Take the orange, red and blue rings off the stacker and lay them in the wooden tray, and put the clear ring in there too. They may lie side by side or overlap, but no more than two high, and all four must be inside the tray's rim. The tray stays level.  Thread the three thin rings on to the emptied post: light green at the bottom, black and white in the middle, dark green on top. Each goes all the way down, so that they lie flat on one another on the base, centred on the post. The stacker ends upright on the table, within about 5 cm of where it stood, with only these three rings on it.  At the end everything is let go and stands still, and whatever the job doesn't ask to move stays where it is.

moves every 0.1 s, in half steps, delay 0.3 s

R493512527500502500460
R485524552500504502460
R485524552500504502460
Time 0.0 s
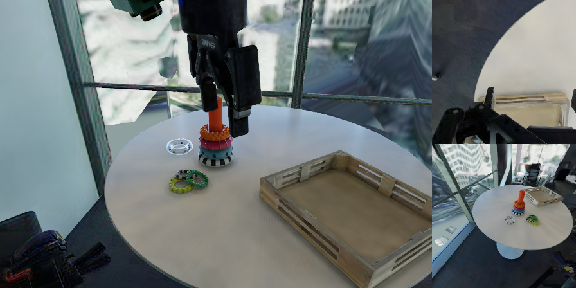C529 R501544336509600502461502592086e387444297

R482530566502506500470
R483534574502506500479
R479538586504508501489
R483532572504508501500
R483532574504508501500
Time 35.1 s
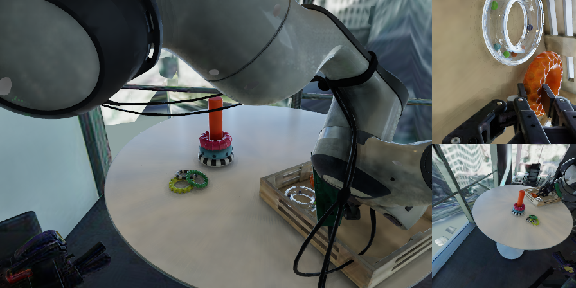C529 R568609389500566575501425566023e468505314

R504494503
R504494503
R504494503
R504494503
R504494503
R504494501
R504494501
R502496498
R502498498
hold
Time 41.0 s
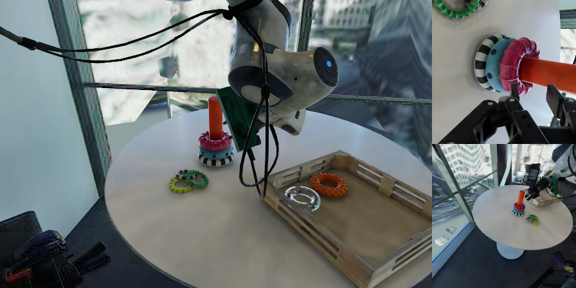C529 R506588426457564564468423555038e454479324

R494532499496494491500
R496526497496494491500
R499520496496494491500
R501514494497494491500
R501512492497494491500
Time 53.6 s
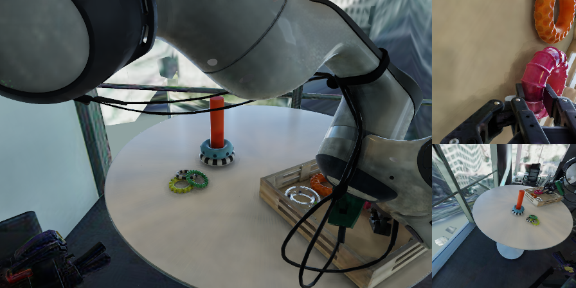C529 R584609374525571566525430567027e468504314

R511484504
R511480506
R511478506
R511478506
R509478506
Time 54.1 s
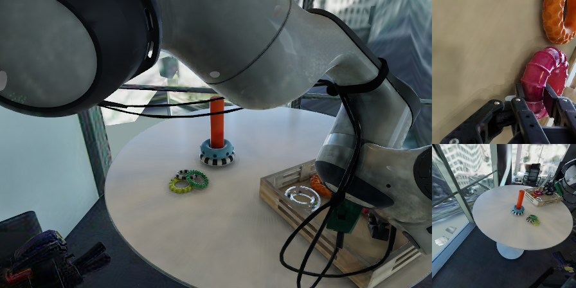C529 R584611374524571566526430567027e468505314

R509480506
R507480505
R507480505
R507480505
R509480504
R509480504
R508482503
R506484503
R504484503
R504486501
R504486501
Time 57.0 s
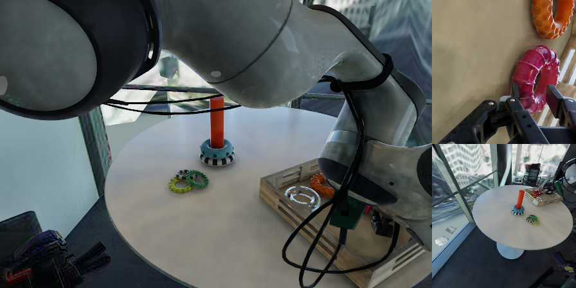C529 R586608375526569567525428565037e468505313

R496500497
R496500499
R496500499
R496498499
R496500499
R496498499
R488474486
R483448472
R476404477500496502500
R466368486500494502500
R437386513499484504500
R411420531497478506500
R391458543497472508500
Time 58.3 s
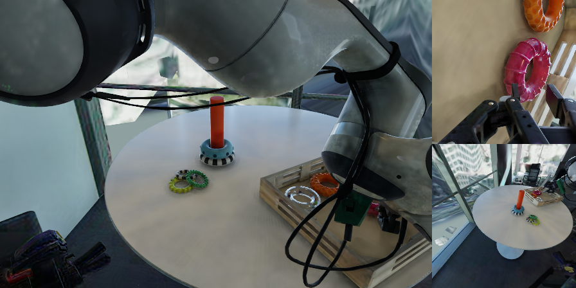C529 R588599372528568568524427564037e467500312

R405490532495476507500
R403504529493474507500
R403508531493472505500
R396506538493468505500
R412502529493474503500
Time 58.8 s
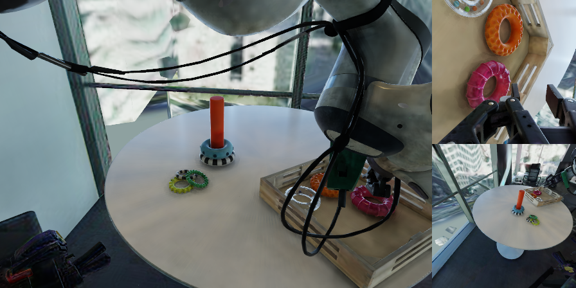C529 R577587380519567572516426565037e462488312

R411500531491474503500
R407500532491472503500
R398502539491468503500
R413502529491472503500
R412502529491472503500
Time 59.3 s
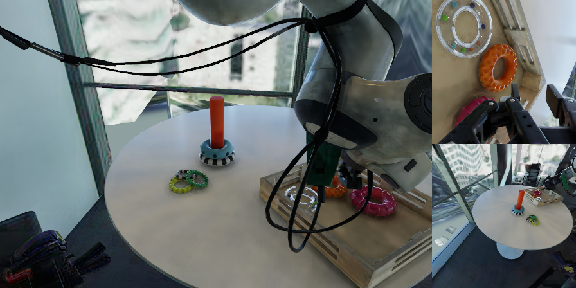C529 R564588389508567574506426567037e460485313

R409502530491470503500
R402502535491468503500
R418502526491474503500
R416502528491474503500
R412500529492470501500
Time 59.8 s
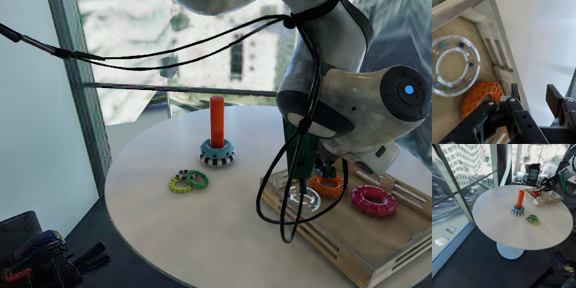C529 R550588398496567574495426567037e458482315

R405502534492468501500
R420502524492474501500
R418502524492474501500
R414502525492470501500
R407502530492468501500
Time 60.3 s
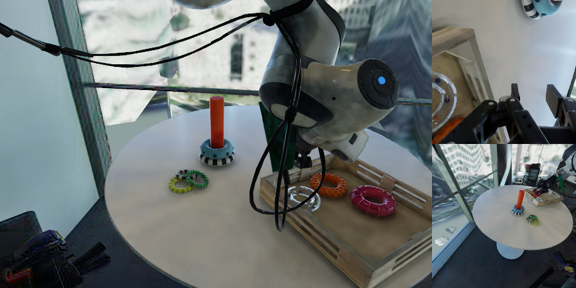C529 R536589408484567572484426565037e456480318

R423502521492474501500
R420502524492472501500
R416502526492470501500
R409502530492468501500
R425502521492474501500
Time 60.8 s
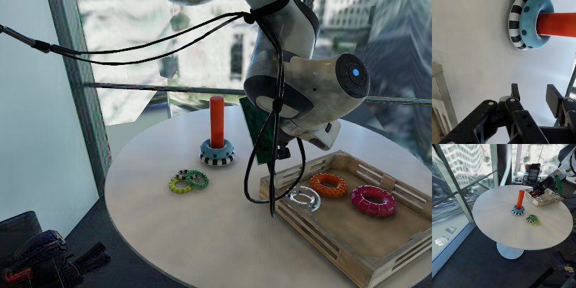C529 R524589416474567570475426562037e455479321

R432516518492478499500
R441526514492480499500
R445532512490482498500
R451534512490484498500
R462532509492486499500
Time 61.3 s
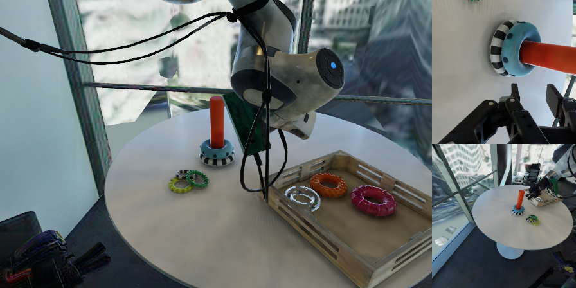C529 R511590424464567565466426558037e454479324

R475536506492490499500
R486538500494494499500
R492538497494496499500
R496538497494496499500
R498536500492498497500
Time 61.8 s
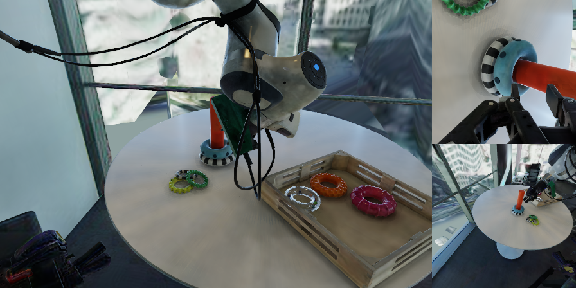C529 R505593427460567562463426556037e453480326

R499534504492498497500
R499532506492498497500
R501526504494498497500
R504522501494498497500
R506520499494498497500
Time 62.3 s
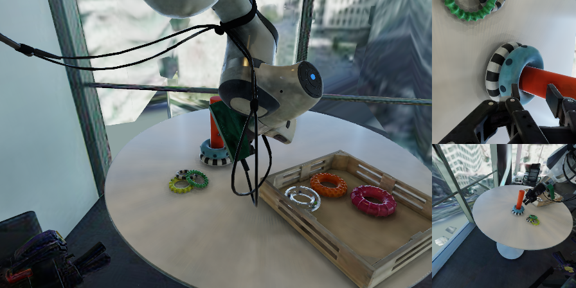C529 R503597428459567562463426556037e454481327

R508518499494498497500
R508516499494498497500
R508516499494498497500
R508516499494498497500
R508516499494498497500
R508516499494498497500
R508514499494500497500
R506512501
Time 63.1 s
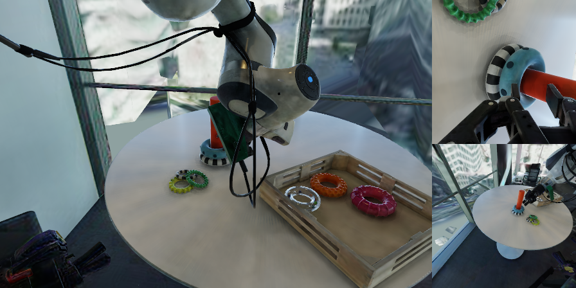C529 R503598428459568561462426556037e455482328

R504506499
R502504498
R503502496
R503502496
hold
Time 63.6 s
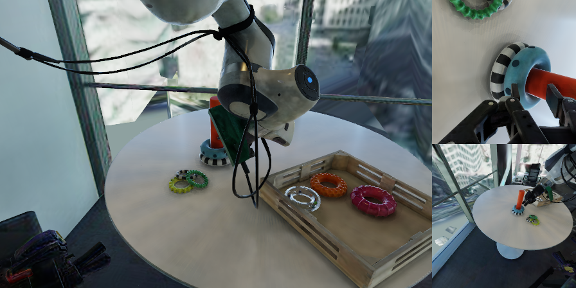C529 R503599428460569560461427556037e455483328

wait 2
R505514497
R507524497
R504526499
R502528502
R499524506
R499522508
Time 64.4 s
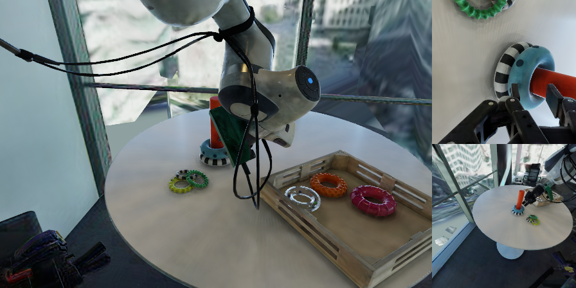C529 R504601427460569560461428558037e455484328

R499518508
R499518508
R497518508
R499514506
R499510504
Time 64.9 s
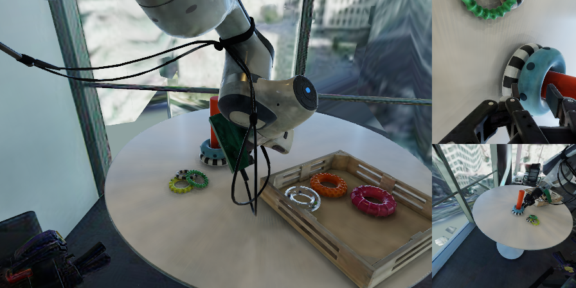C529 R503606429460569560462428558037e457487330

R500504502
hold
hold
hold
R500500500500498498462
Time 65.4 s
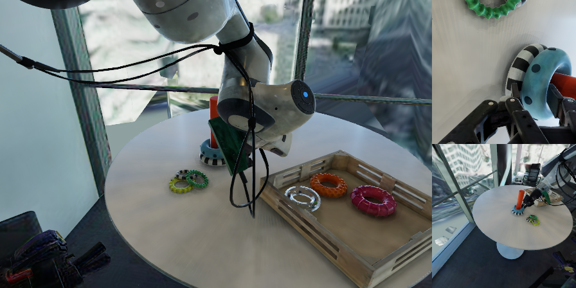C529 R503607429460569560462428558037e457488330

R500500500500498498462
R500502498500498498466
R497506495500498500470
R497504495500498500470
R497504495500498500470
R497504495
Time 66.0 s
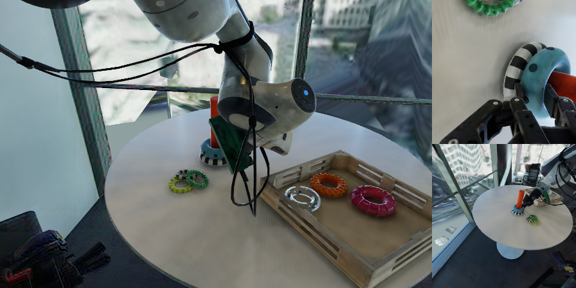C529 R504607430460570560462428558029e457488330

R497504495
R497504495
R497504495
R497504495
R497504495
R497504495
R497504495
R497504495
R497504495
R497504495
R497504495
R494480497
R492458499
R492420499
R492384499
R492352497
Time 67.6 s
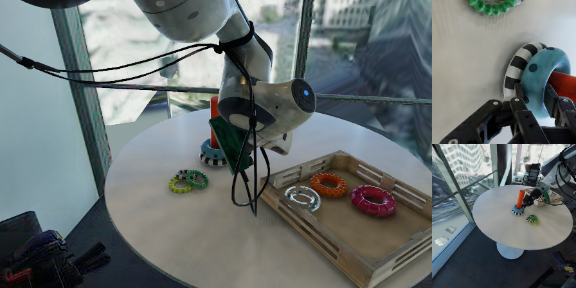C529 R503607430460570560461428558029e456487330

R491336494
R486334489
R482338485495504503490
R483342483495504503490
R483346483495504503490
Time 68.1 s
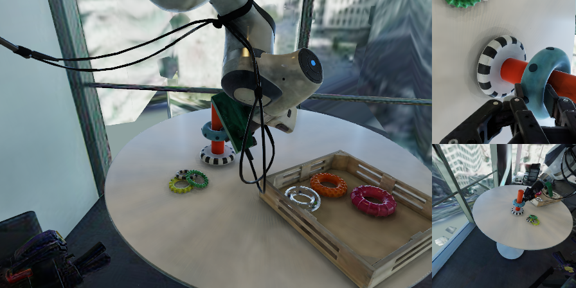C529 R505585431459569560459428556029e451478328

R495356469495508503490
R506366454493512503490
R524412435491516503490
R534456423489520502490
R539490418489522502490
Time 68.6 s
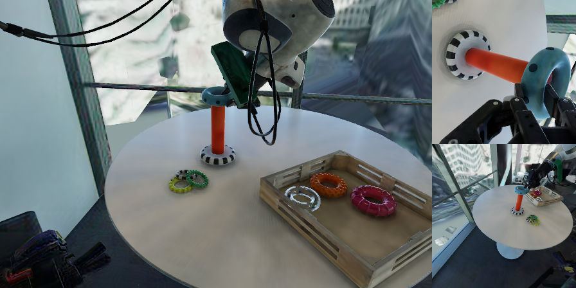C529 R506563430460570560460428557029e444469325

R526502436491518504490
R527506440491518503490
R533504441492518501490
R542506436492520501490
R535502449492520499490
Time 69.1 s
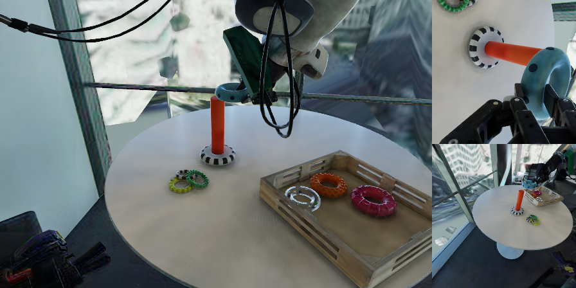C529 R516562415466573559465432564029e442465321

R540504448492520499490
R542508447492522499490
R549512440492524499490
R541508452494520499490
R544510449494520499490
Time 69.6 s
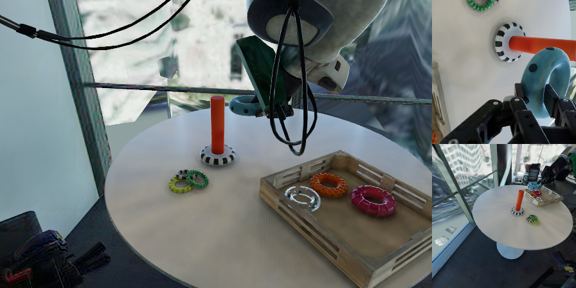C529 R524566404472576558471435570029e443466319

R548512450492522499490
R555516443492524499490
R547510456494520499490
R549512454494520499490
R553512453494522499490
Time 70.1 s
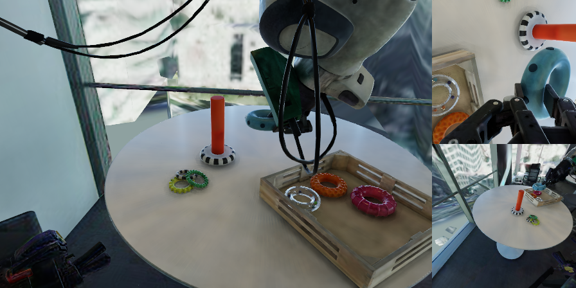C529 R533570392479580557477439576029e445466316

R562514446494524497490
R554508459496520497490
R558510458496520499490
R563510454494520499490
R570514448494524499490
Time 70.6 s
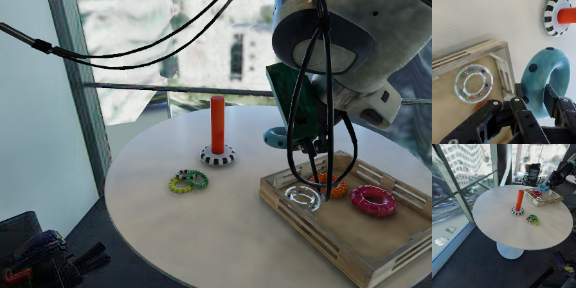C529 R541575380485582555483443581029e447468315

R560510460496520497490
R562510458496520497490
R565512455494522497490
R572514448494524497490
R560510460496520499490
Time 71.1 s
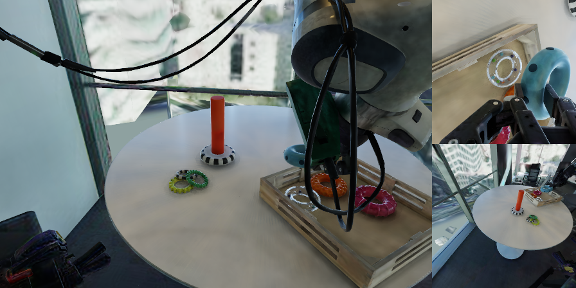C529 R549580370491585552489447584029e450471313

R558522462498520500490
R559534464498520500490
R560544462496520497490
R549556476498516498490
R538558491500512498490
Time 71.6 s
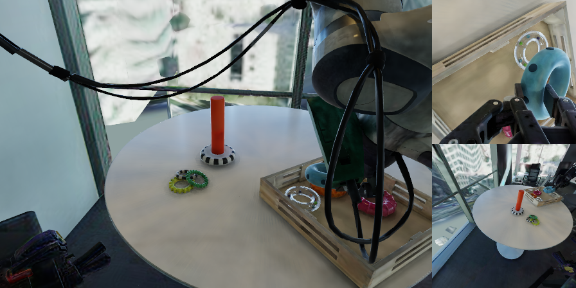C529 R558586359497587549496451587029e454476312

R528554503502510498490
R525544509502508498490
R522526512505506497490
R522516514505506497490
R520508516505506497490
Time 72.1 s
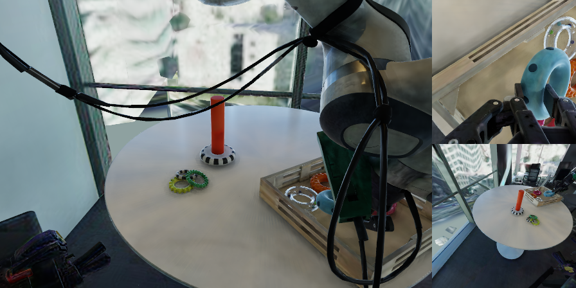C529 R561598355498589546500454589029e458481312

R520506516507504495490
R517506517507504495490
R517506517507504495490
R517506517507504495490
R519504518507504495490
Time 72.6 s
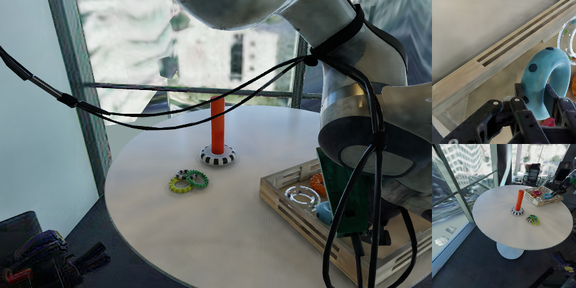C529 R561603354498589546501454589029e460485312

R519498518507504495490
R519492518507504497490
R519488518507506497490
R517486517507506497490
R515486517507506497490
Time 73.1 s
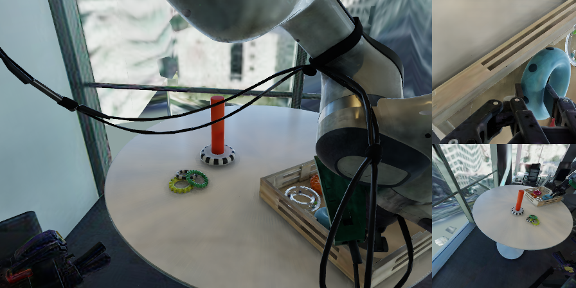C529 R562606354498589546501454589029e461486312

R515486517507506497490
R515486517507506497490
R515486517507506497490
R515486517507506497490
R513486517507506497490
R508490510506504499490
R505494505506504501490
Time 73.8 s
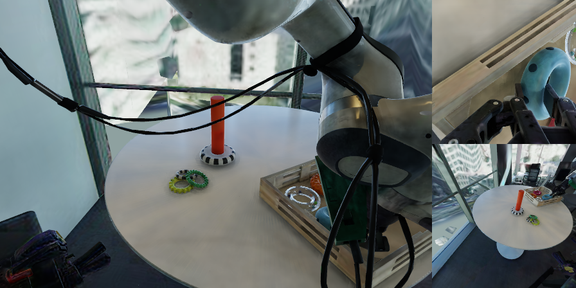C529 R563606355499589546500454589029e461486312

R504496503504504501490
R502498502
R501498504
R501498504
R501498504
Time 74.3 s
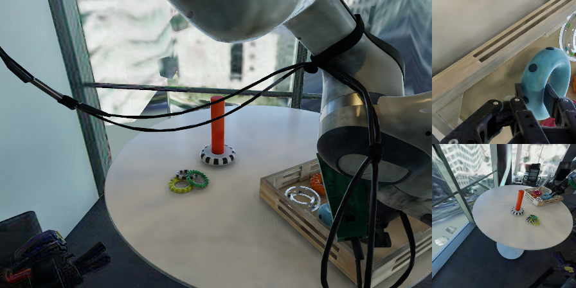C529 R563605356500588547500453588029e461487312

R501496504
R502496502
R502498502
hold
hold
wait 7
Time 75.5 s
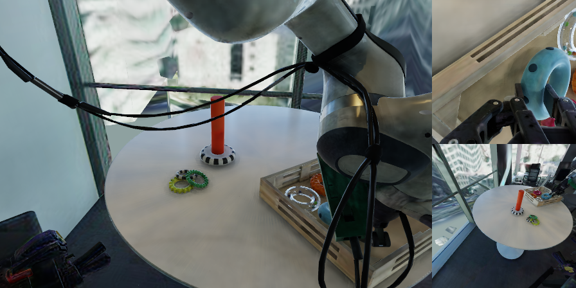C529 R564604357500588548501452588029e461487311

R500500500500500500514
R500500500500500500509
R500500500500500500509
hold
hold
hold
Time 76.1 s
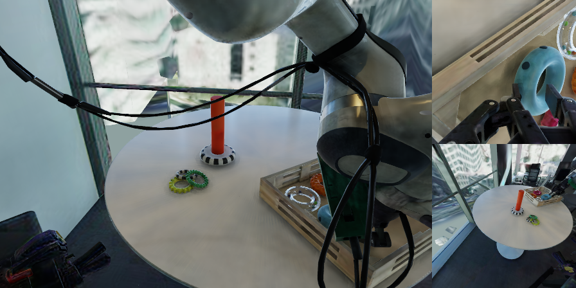C529 R564604357501588548502452588038e461487311

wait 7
R500470490
R502440480
R495402481498496500500
R484368487498490502500
R462382499492474501540
R444410504486460498540
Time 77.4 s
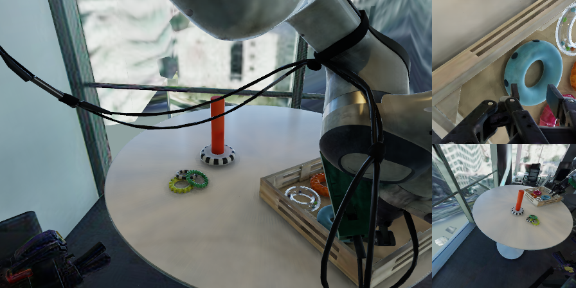C529 R566600355502587549502451587038e460485311

R432452506481450495537
R425484509479442494528
R421504510479440492518
R421508510479438492509
R422506506479438492500
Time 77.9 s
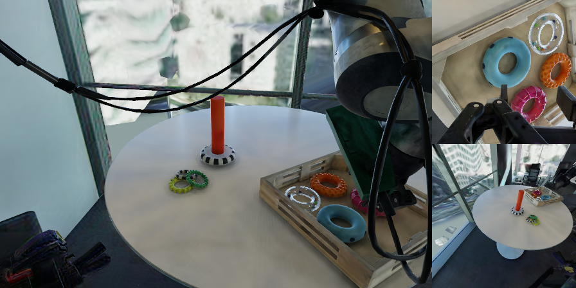C529 R561585359496590544480456588073e456478312

R422500504479438492500
R424496503479438492500
R424496503479438490500
R423496500479438490500
R423496500479438490500
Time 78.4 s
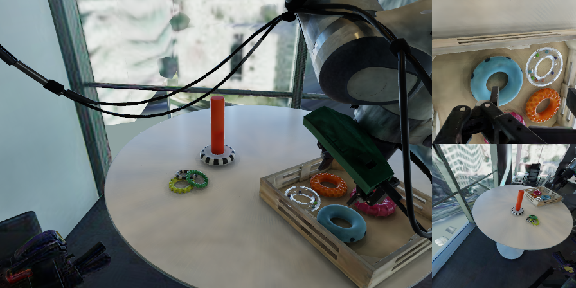C529 R553588364489594532448467579078e453476315

R425496499479438490500
R427496499479438490500
R429496498479438490500
R431496498480440488500
R433496498480440486500
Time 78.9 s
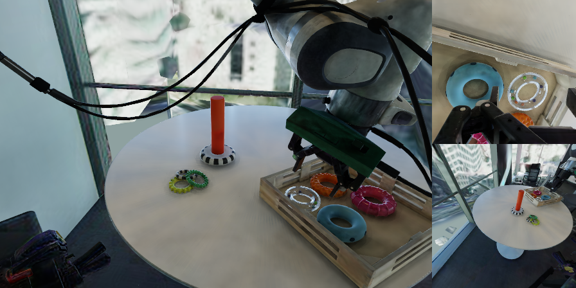C529 R543589368486597519422477559078e450473319

R435496499480440486500
R436496497480438484500
R436494497480438484500
R438494497480440484500
R438494497483440483500
